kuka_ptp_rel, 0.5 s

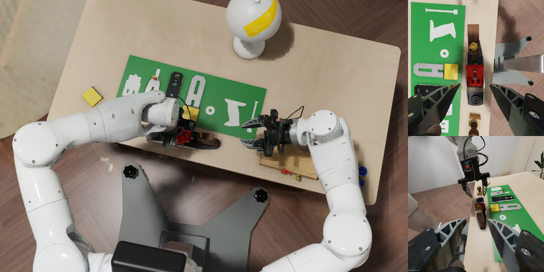R joints 5 -37 -32 -70 75 -5 72, 439 -151 203, -11 84 -53, 98 0 -20, 49. L joints -5 -59 21 -91 -43 48 -47, 428 60 118, 1 -13 -99, -100 -1 -1, 61. Camera 163 -93 1413, 20 5 -98, 20 -98 -1

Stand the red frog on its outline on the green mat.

R: GRIP(50.4)
L: PTP_REL {A1 -0.62, A2 -2.23, A3 1.73, A4 0.66, A5 -4.10, A6 -0.26, A7 3.43}
L: GRIP(62.1)
